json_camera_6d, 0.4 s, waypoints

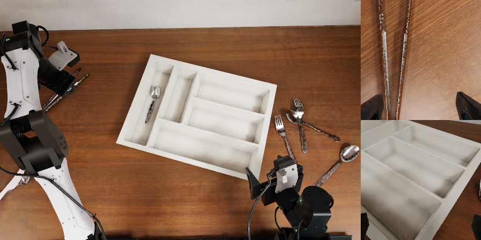R 225 123 796, -32 -64 70, 94 -33 13, 93. L -364 -106 922, 7 25 97, 85 49 -18, 66. Camera 912, 0 -37 -93
{"right": {"position": [0.225, 0.123, 0.796], "rotation": [-0.148, -0.698, -0.701, 0.936, -0.328, 0.129], "gripper": 0.093}, "left": {"position": [-0.364, -0.106, 0.922], "rotation": [0.517, -0.836, 0.183, 0.853, 0.488, -0.184], "gripper": 0.066}}

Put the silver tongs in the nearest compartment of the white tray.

{"right": {"position": [0.225, 0.123, 0.796], "rotation": [-0.148, -0.698, -0.701, 0.936, -0.328, 0.129], "gripper": 0.093}, "left": {"position": [-0.405, -0.086, 0.987], "rotation": [0.594, -0.794, 0.133, 0.799, 0.562, -0.214], "gripper": 0.067}}
